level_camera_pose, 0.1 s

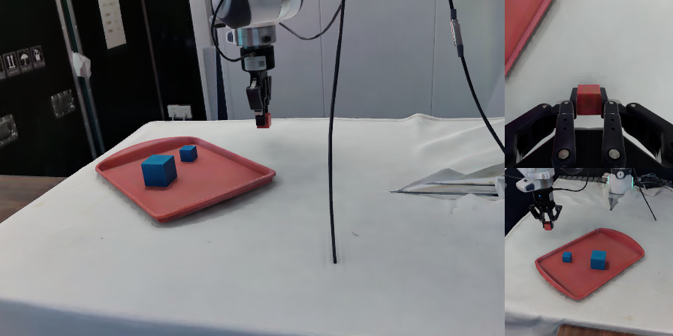R -7 319 1079, -1 100 -1, 26 1 97, 29. Camera 382, -4 38 93, 100 10 0
R498580520499600499526501597029

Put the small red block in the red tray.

R490577508500600500526501596000
